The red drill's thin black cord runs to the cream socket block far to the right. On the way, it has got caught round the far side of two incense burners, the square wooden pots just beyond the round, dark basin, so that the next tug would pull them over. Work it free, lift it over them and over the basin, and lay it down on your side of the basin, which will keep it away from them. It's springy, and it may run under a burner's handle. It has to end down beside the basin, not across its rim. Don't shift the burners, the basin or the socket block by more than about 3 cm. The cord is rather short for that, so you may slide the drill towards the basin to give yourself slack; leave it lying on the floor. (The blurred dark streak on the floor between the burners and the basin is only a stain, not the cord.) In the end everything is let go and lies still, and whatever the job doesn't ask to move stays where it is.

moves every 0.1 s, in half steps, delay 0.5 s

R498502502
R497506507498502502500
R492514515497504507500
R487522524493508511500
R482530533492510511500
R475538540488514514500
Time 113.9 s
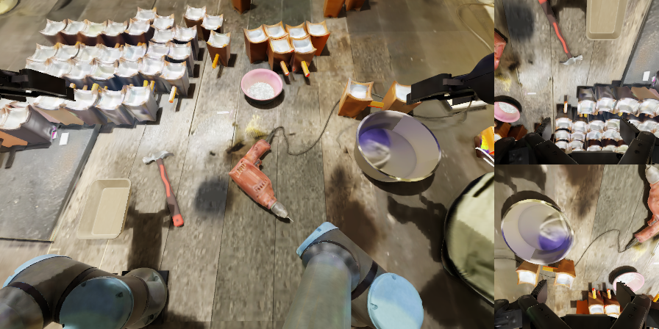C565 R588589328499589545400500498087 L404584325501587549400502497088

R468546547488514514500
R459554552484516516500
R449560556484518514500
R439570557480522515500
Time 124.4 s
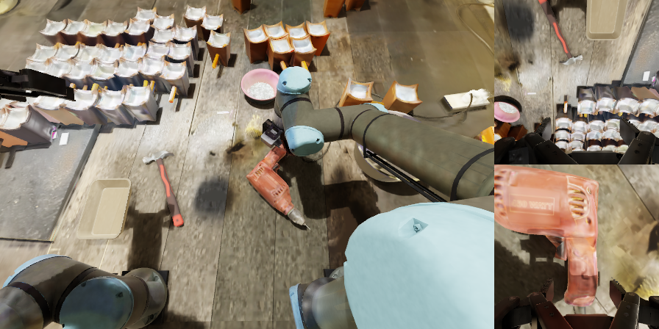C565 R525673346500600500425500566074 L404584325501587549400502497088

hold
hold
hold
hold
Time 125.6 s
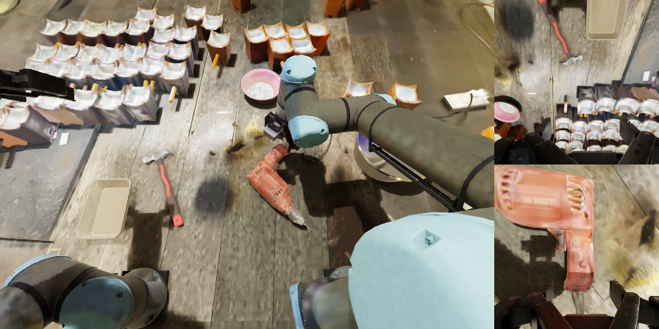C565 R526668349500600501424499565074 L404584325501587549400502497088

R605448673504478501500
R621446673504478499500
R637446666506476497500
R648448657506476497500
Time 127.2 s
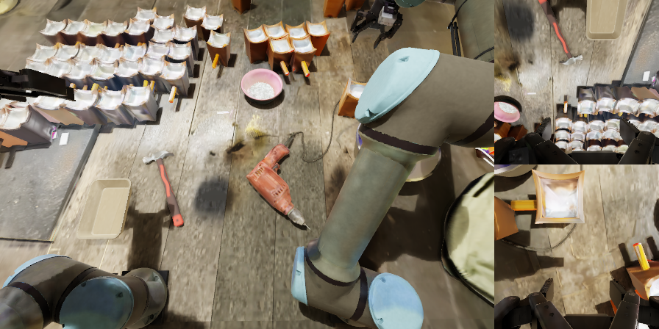C565 R605636436500599512403497524074 L404584325501587549400502497088

R500504500
hold
hold
R500512500500504500500
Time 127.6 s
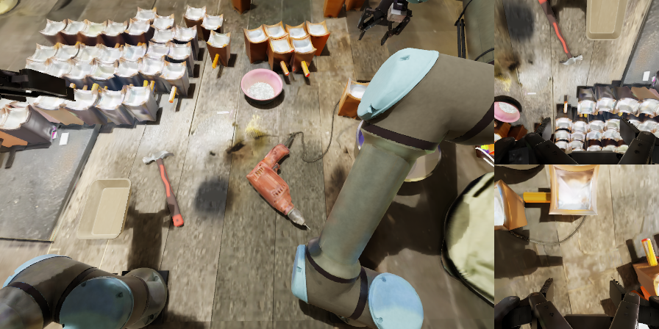C565 R607636437500599512403497522074 L404584325501587549400502497088

R499544496496516503500
R497588490493532505500
R494626483491546505500
R490646475488554504500
R489650467488556502500
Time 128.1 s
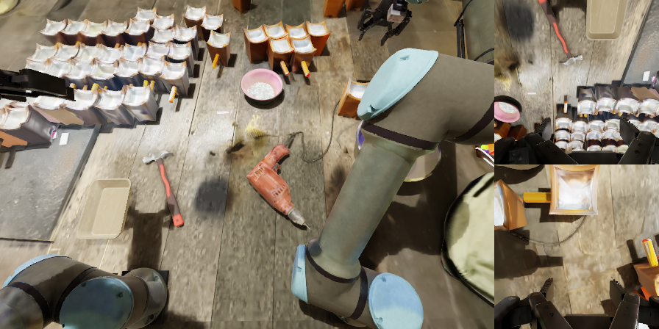C565 R607638437500599512403497524074 L404584325501587549400502497088

R487640464488554502500
R489616465490544501500
R490574475492528501500
R496534488496512501500
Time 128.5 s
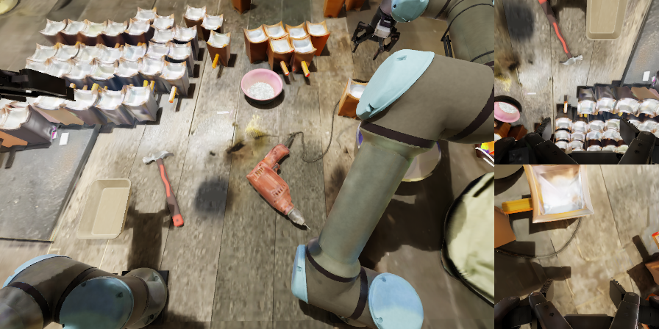C565 R607656434500600507411497546074 L404584325501587549400502497088

R497508496
hold
hold
hold
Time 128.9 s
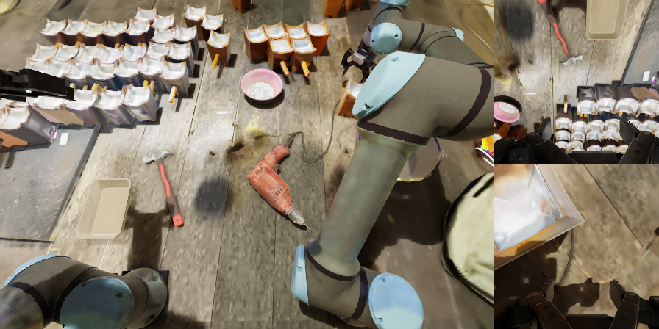C565 R605678428500600500428500570074 L404584325501587549400502497088

hold
R502512498500500500478
R505522495500500500478
R507532495500500500480
R511532492
R511532492
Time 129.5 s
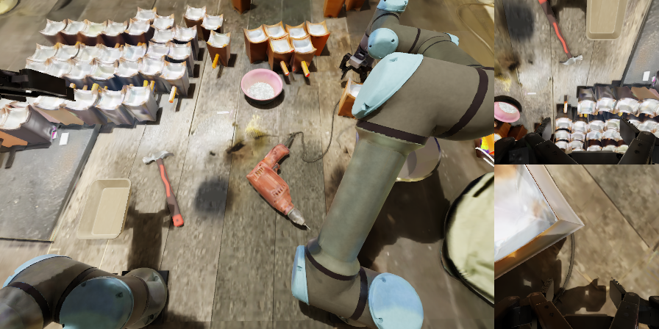C565 R605679428500600500429500571074 L404584325501587549400502497088

R511532492
R507522495
R504516497
R502512500
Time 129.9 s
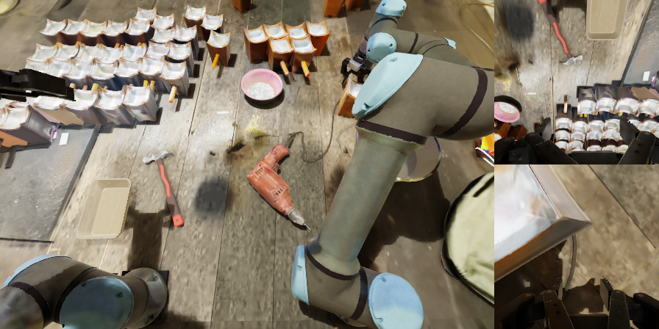C565 R606683427500600500429500571052 L404584325501587549400502497088

R502510500
R502506500
hold
hold
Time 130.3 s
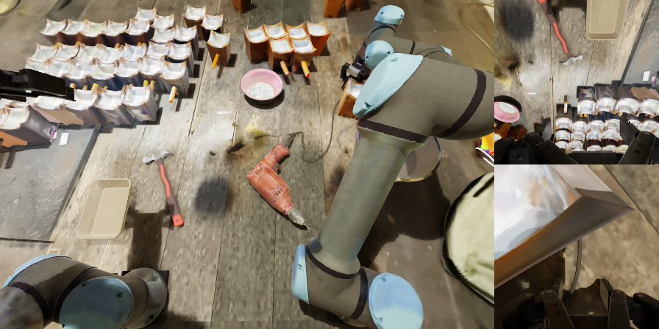C565 R607687426500600500429500571052 L404584325501587549400502497088

R502502500500500500460
R502500500500500500460
R502500500500500500460
R502500500500500500466
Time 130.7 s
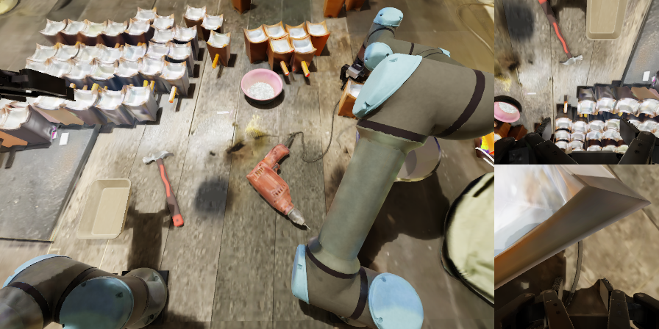C565 R607689426500600500429500571052 L404584325501587549400502497088

R500500500500500500481
R500500500500500500491
R500500500500500500495
R500500500500500500495
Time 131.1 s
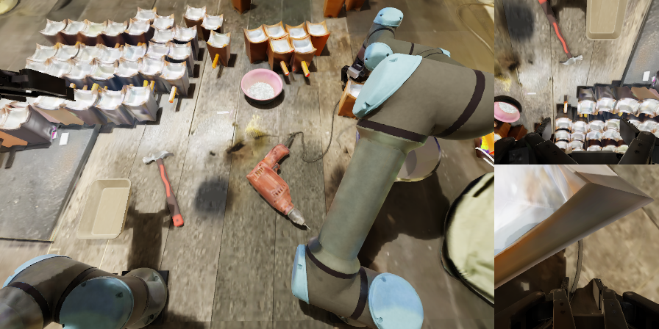C565 R607689426500600500429500571014 L404584325501587549400502497088

R500500500500500500495
hold
hold
hold
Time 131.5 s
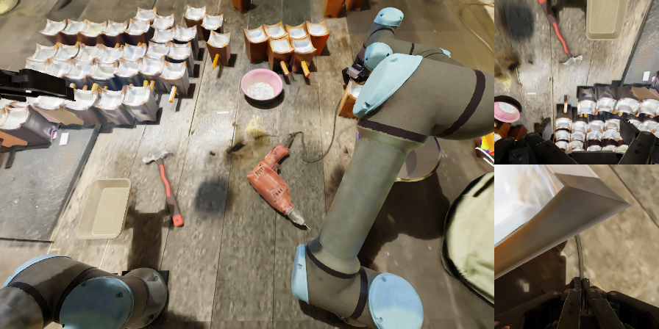C565 R607689426500600500429500571004 L404584325501587549400502497088

hold
R497490505500504500495
R491480509502506500495
R488470512502508500495
R487474510
R486474514502512500495
R482478519504518499495
R479476521504524501495
R480480519504518501495
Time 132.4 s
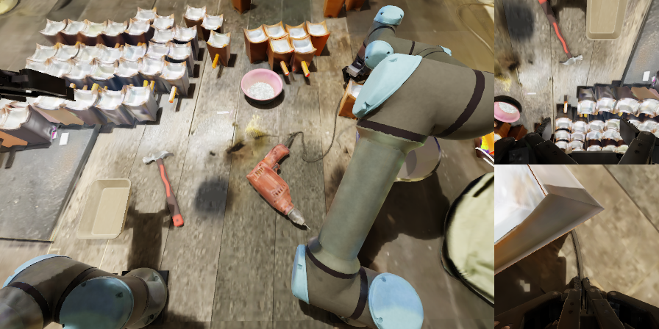C565 R606686427500600500432500573004 L404584325501587549400502497088

R484476516502516502495
R486474514502512500495
R488470514502514500495
R487476510502510500495
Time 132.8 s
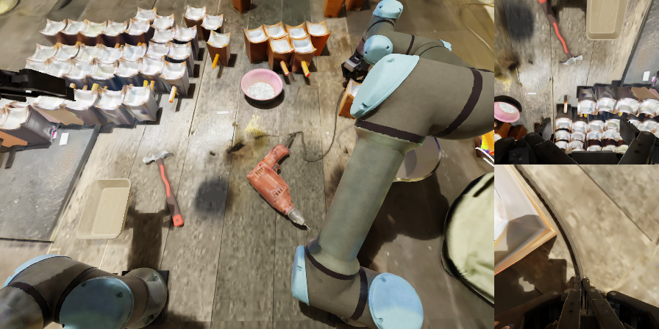C565 R603683430500600502439499579004 L404584325501587549400502497088

R493470507502506500495
R496464503
R498458502
R498458502
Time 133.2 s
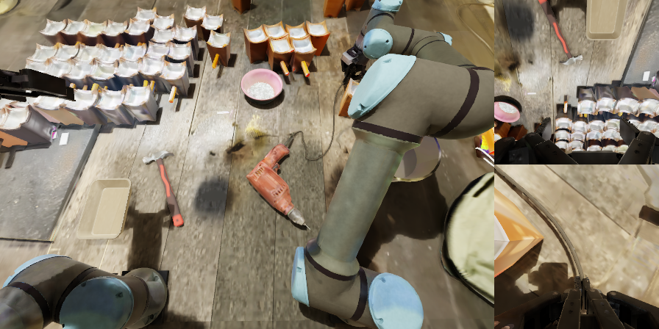C565 R601679432500600503446497584004 L404584325501587549400502497088

R498468502
R498470502504500499495
R498468502
R498460502
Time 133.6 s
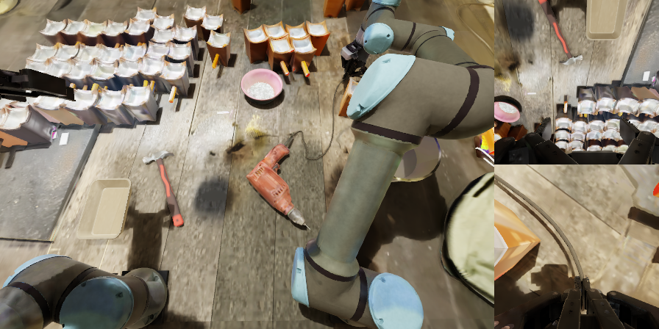C565 R600674433500600503448497586004 L404584325501587549400502497088

R498460500
R498468502
R498470502
R498468502
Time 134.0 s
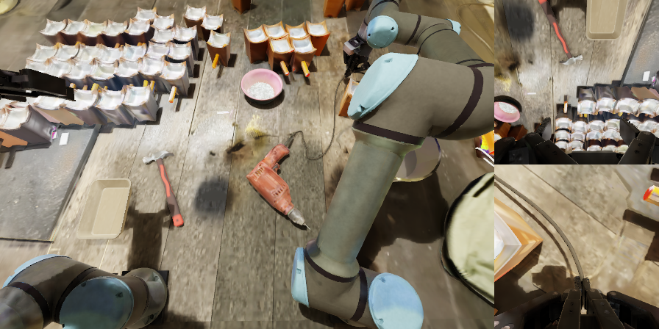C565 R600669433500600505448496586004 L404584325501587549400502497088

R498460500502500500495
R498458500
R498468500
R498468502502500500495
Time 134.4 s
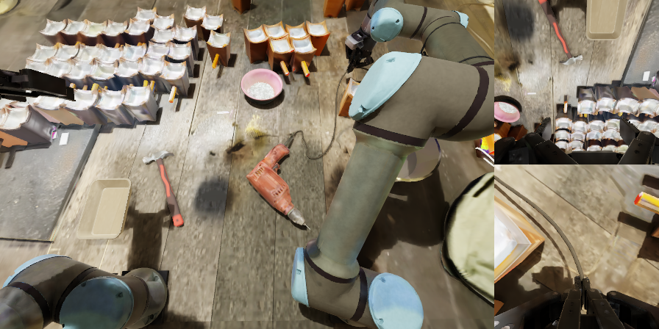C565 R600664433500600505448496586004 L404584325501587549400502497088

R498468502
R498460502504500499495
R498460500
R498468500
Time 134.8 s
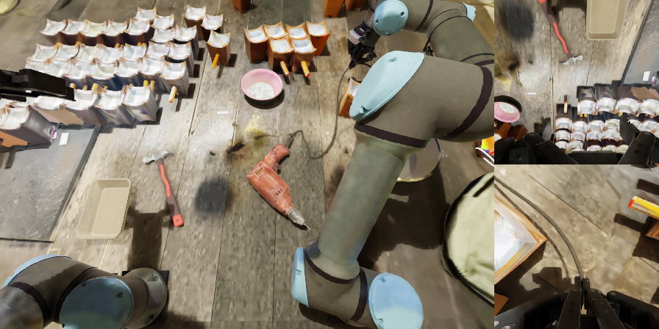C565 R600659433500600505448496586004 L404584325501587549400502497088

R500482500
R500490502
R500494500
R500494500
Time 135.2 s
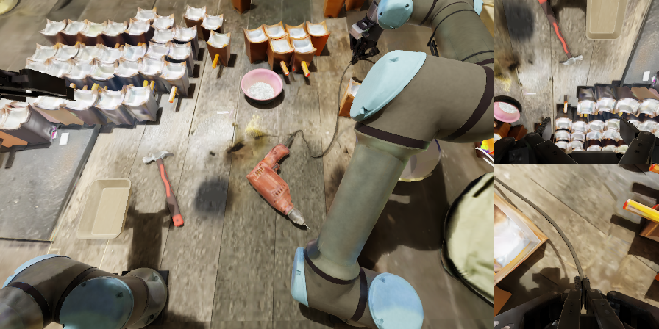C565 R600653433500600506448495585004 L404584325501587549400502497088

R500496500
R500494500
R500494500
R500496500
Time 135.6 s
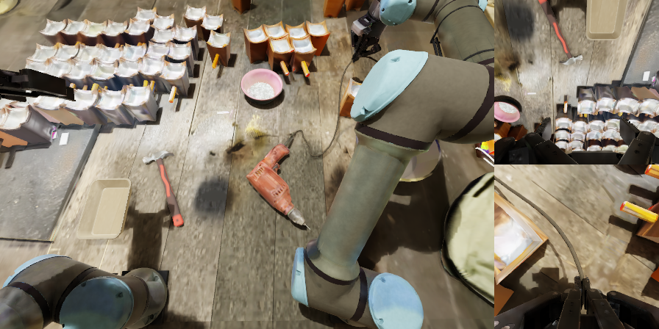C565 R600652434500600506448495585004 L404584325501587549400502497088

hold
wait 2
R505470493500502502495
R521394475502504502495
R537304446504508501495
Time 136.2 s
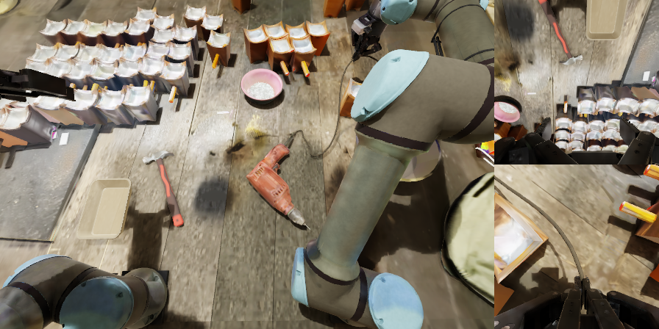C565 R600651433500600507448494585004 L404584325501587549400502497088

R543248417506510499495
R535258406506510501495
R522328424504508501495
R509418462
R501480490
hold
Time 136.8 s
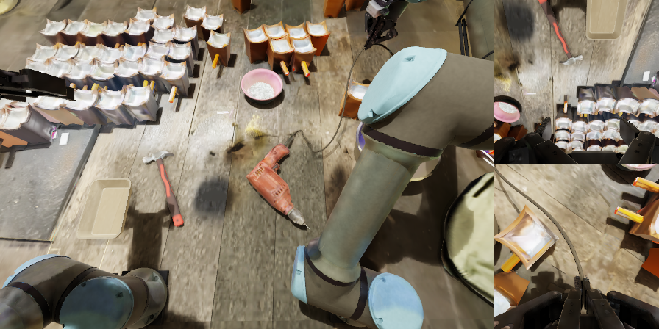C565 R605623425500600509452492587004 L404584325501587549400502497088

hold
hold
R503498493
R509494477502500500495
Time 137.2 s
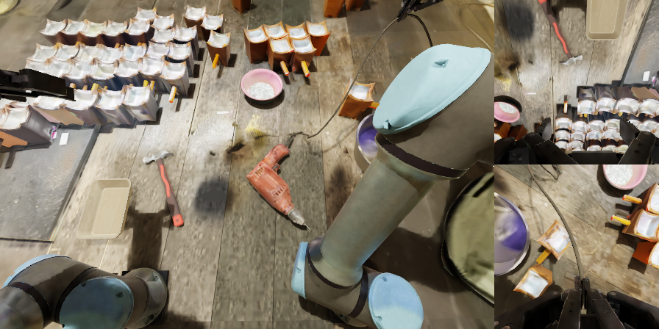C565 R608602416499599510455490589004 L404584325501587549400502497088

R520486453504500499495
R528482427506502501495
R531480407508502503495
R528486387510502503495
R521494378512502500495
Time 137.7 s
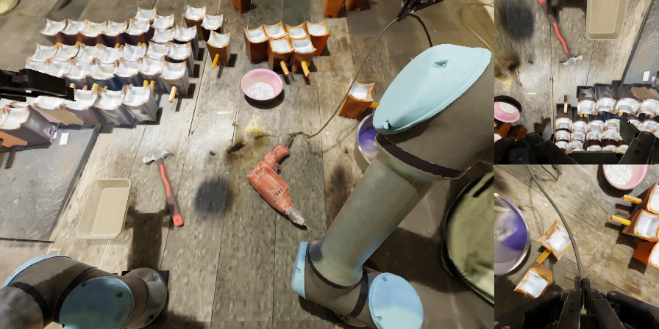C565 R608601415499599511455490589004 L404584325501587549400502497088

R514504373512502500495
R507512376512502500495
R502518385510502501495
R496522402508502499495
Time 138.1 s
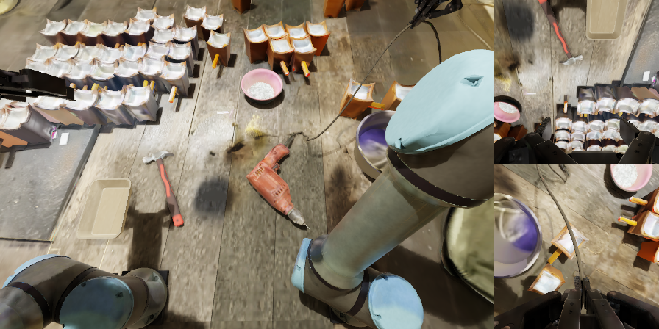C565 R613598399498599516456485589004 L404584325501587549400502497088

R495522424506502499495
R495516452
R497508480
R499502496
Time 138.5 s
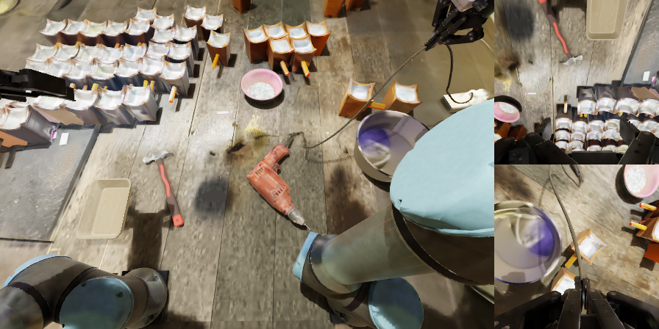C565 R615600374499597524457478588004 L404584325501587549400502497088

hold
hold
hold
R509510493
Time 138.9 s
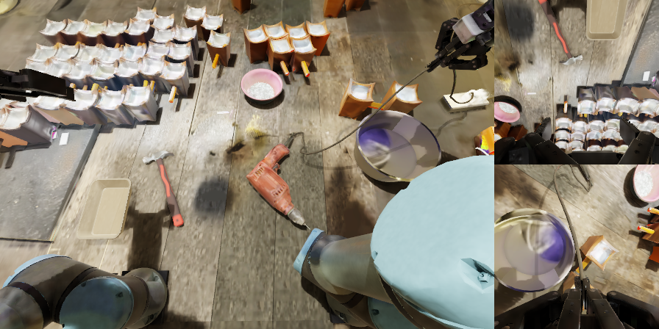C565 R614603366499597526458476588004 L404584325501587549400502497088

R534536471498498502495
R566572436497498507495
R591604400497496510495
R599628371500496512495
R594642349502496514495
R578650337506496515495
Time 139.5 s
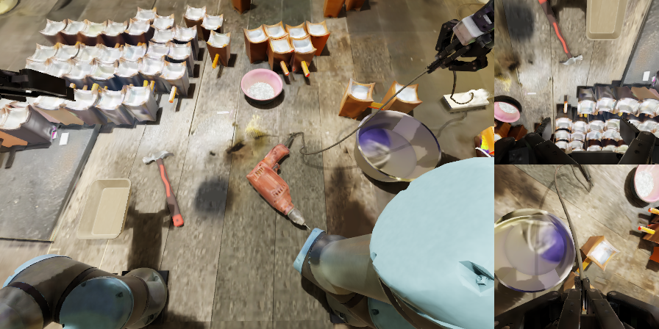C565 R616604365499597525458477588005 L404584325501587549400502497088

R553648335510498515495
R529640346514498512495
R507622366516500510495
R495602392517500508495
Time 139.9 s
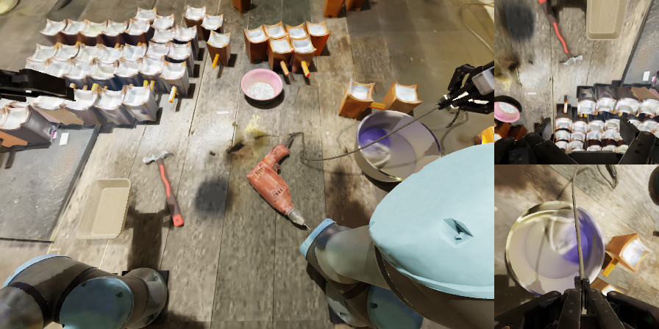C565 R633626344491597525457474587005 L404584325501587549400502497088

R489576421515502504495
R489548453508502501495
R495520480
R497504496
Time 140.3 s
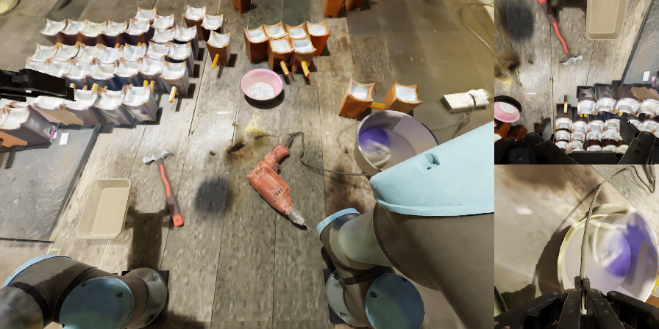C565 R640652315483593532459464584005 L404584325501587549400502497088

hold
hold
hold
hold
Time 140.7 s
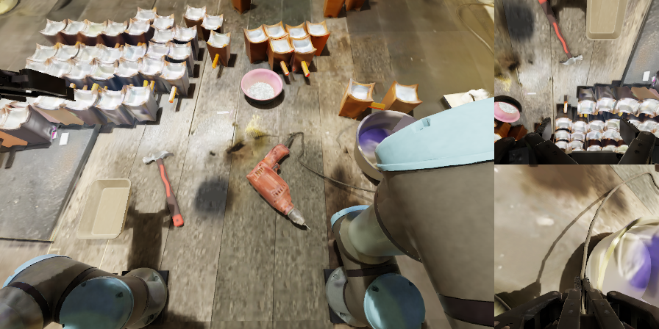C565 R638662305482591538460458582004 L404584325501587549400502497088

R500512500
R500524500
R500536500
R500536500
R500536500
R498534500
R498534498
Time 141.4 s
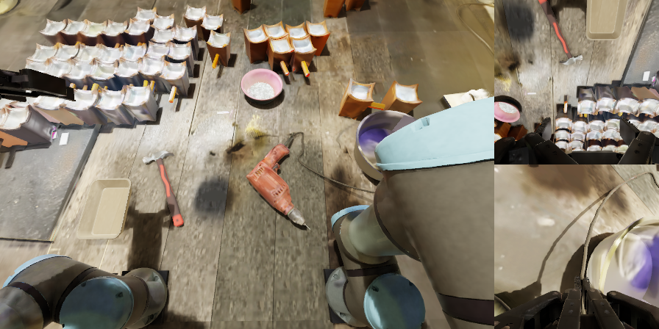C565 R638663305482591538460458582004 L404584325501587549400502497088

R498522498
R500524498
R500526500
R500536500
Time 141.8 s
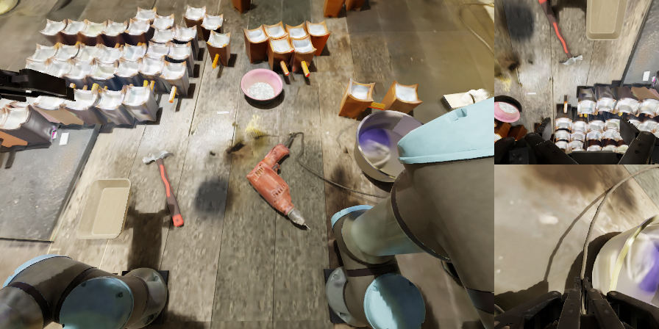C565 R638670305482591538460458582004 L404584325501587549400502497088

R500534500
R498536500
R498534498
R498536498
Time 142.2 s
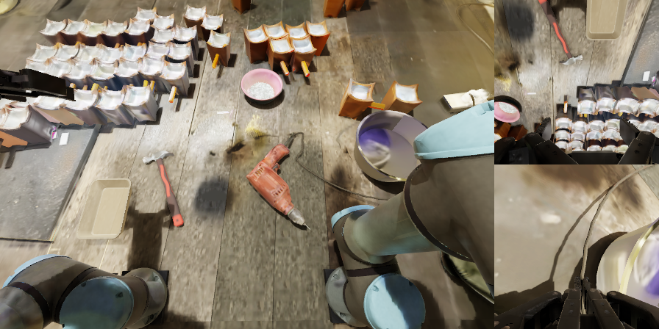C565 R638674305482591538460458582004 L404584325501587549400502497088

R500522498
R500516500
R500508500
R500508500500500500519
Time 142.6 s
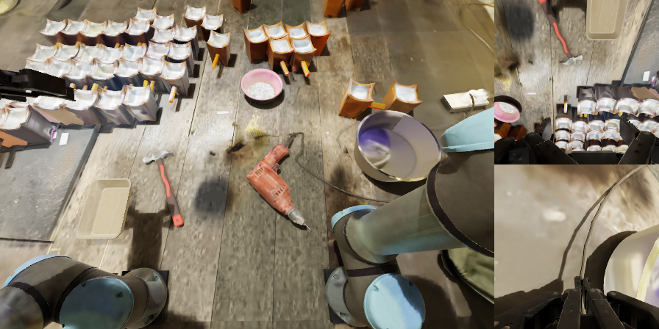C565 R638680305482591538460458582004 L404584325501587549400502497088

R498504500500500502519
R498502500500500502519
R498502500500500500507
hold
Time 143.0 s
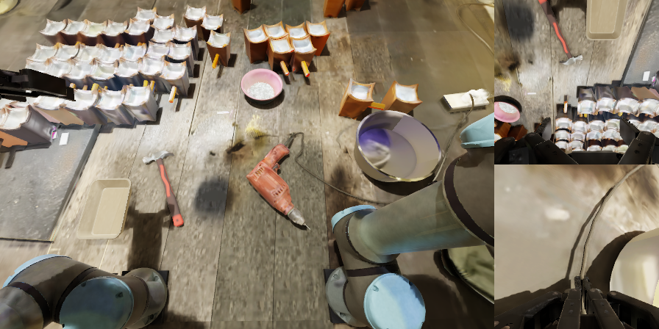C565 R638683305482591538460458582004 L404584325501587549400502497088

hold
hold
hold
hold
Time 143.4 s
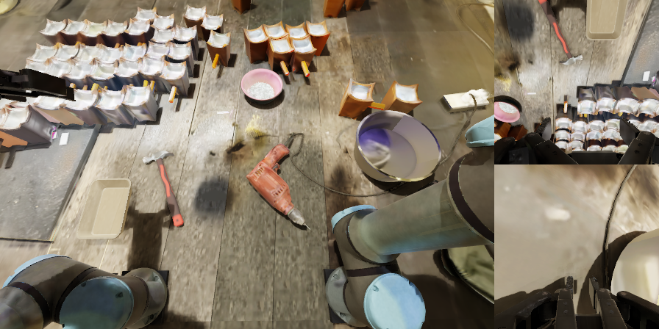C565 R638684305481591538461458582023 L404584325501587549400502497088

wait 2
R501488496
R503476493
R505466491
R505468491
R503468492
R503468492
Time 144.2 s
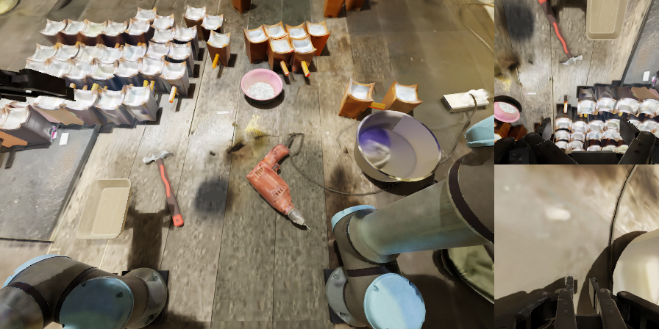C565 R638684305482591538460458582023 L404584325501587549400502497088

R503478495
R503478495
R503476495
R503468495498500498500
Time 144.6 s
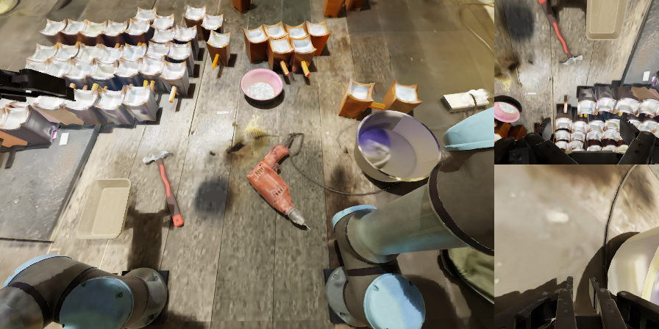C565 R638678303482591538460458582023 L404584325501587549400502497088

R503468495496500499500
R501468496
R501466496496500499500
R501478496
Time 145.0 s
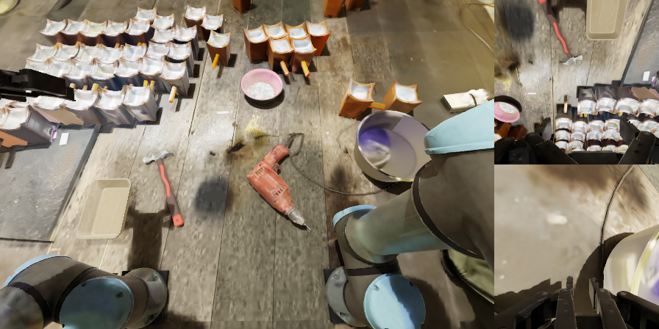C565 R639673303482591538460458582023 L404584325501587549400502497088

R502478498496500499540
R500476498496500499540
R502466500493500497540
R502468498493500497540
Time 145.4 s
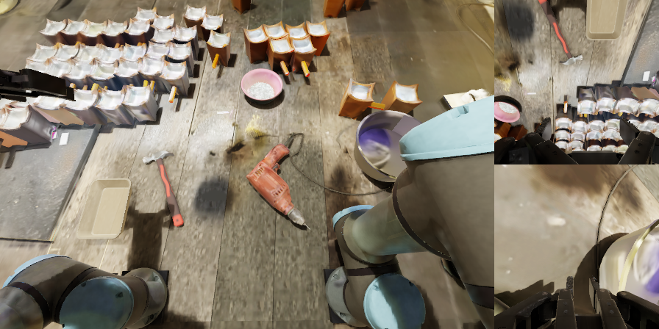C565 R639668302483592536460460583023 L404584325501587549400502497088

R502468498493500497537
R500468498495500497525
R500478500498500498513
R500478500498500498500
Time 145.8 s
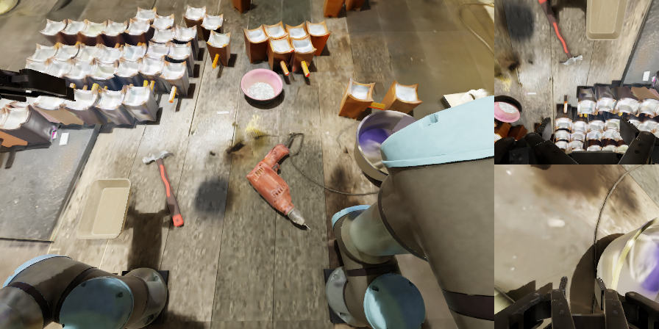C565 R639662301484593532459464584056 L404584325501587549400502497088

R500476500496500499500
R500466500493500497500
R500466500493500497500
R500466500493500497500
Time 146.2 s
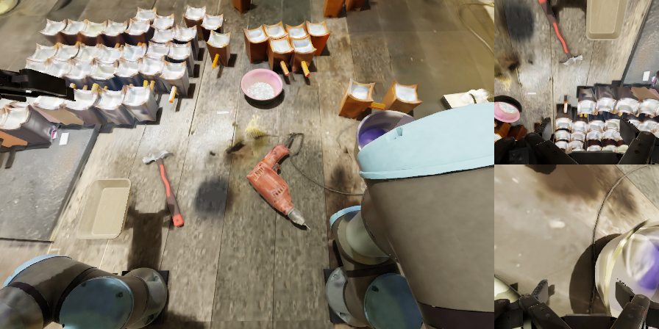C565 R639657301486594530459467585087 L404584325501587549400502497088

R500468500
R502478500
R502490500
hold
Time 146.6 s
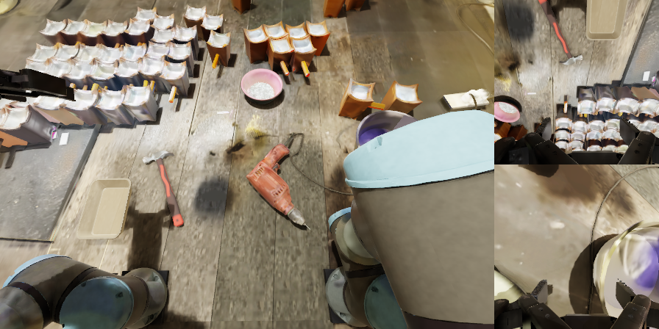C565 R639652301487595527458470586087 L404584325501587549400502497088

hold
hold
hold
hold
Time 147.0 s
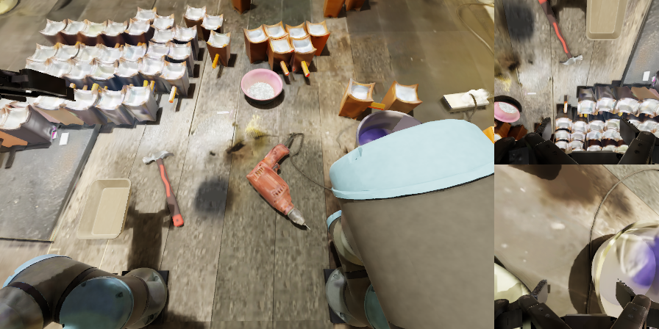C565 R640648301488596525458472586087 L404584325501587549400502497088

hold
hold
hold
hold
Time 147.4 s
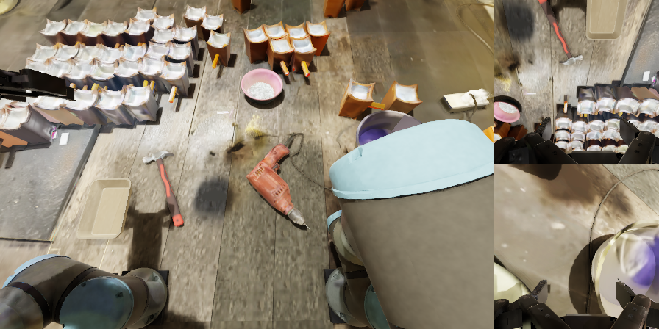C565 R640648301488596525458472586087 L404584325501587549400502497088

hold
hold
hold
hold
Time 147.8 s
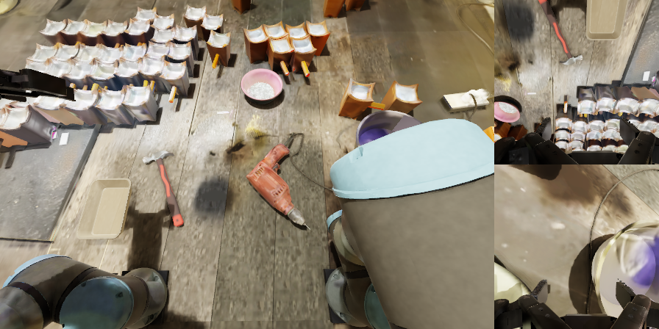C565 R640648301488596525458472586087 L404584325501587549400502497088

done
